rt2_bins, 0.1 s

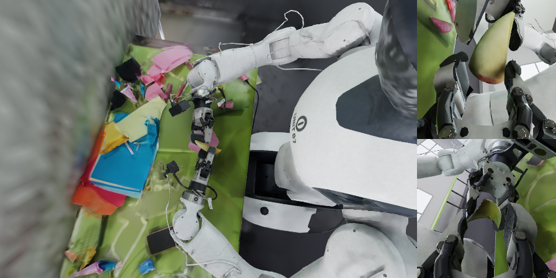R 352 6 179, -15 99 -3, 63 7 -77, 49. L 323 28 159, -18 -98 4, -23 8 97, 44. Camera 304 177 869, 4 -26 -97, -99 -14 0

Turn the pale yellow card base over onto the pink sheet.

0 128 129 128 128 128 128 159 128 128 128 128 128 128 183
